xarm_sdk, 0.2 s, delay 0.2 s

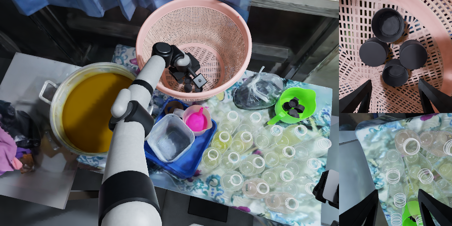R 179 -228 274, -7 4 -100, 24 97 2, 48. L 545 197 47, 0 -8 -100, -77 63 -5, 58. Camera 122 84 919, 28 16 -95, 21 -97 -10
right.set_servo_cartesian([179.4, -227.5, 273.8, 178.9, -4.1, 166.0])
right.set_gripper_position(456)
left.set_servo_cartesian([545.0, 197.4, 46.5, -177.0, -3.3, -129.5])
left.set_gripper_position(550)

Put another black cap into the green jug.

right.set_servo_cartesian([179.3, -227.4, 273.7, 178.9, -4.2, 166.0])
right.set_gripper_position(467)
left.set_servo_cartesian([543.6, 194.7, 28.8, -176.9, -3.6, -129.5])
left.set_gripper_position(569)
